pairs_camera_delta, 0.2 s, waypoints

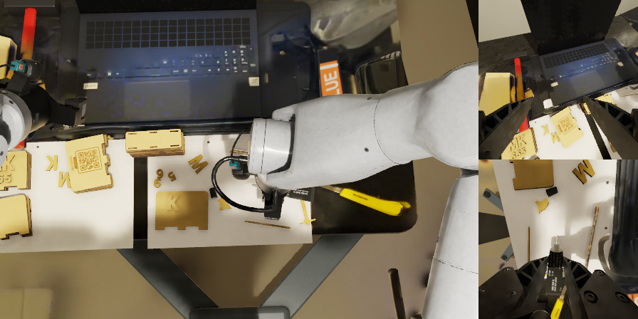R 60 50 1061, 0 25 97, 10 -96 25, 20. L -291 -101 963, 16 -30 94, 96 25 -9, 83. Camera 1092, 0 -25 -97

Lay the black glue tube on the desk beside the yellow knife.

R: position x=+54 y=+17 z=-6 rotation rx=-0.2 ry=-0.1 rz=-0.5 grip=-11
